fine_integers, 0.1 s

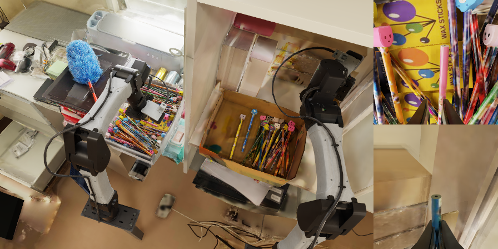R 528 -336 428, 79 -60 -11, -58 -80 15, 6. L 344 273 179, 8 -15 -99, -98 16 -10, 14. Camera -97 -2 962, 50 13 -86, 28 -96 2
52753,-33598,42811,19527,-4901,16677,556,34431,27338,17863,19944,-23669,2505,1357

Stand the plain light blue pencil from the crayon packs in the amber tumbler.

53207,-33836,40543,19788,-4767,15968,0,34004,27069,17862,19781,-23512,2552,1346
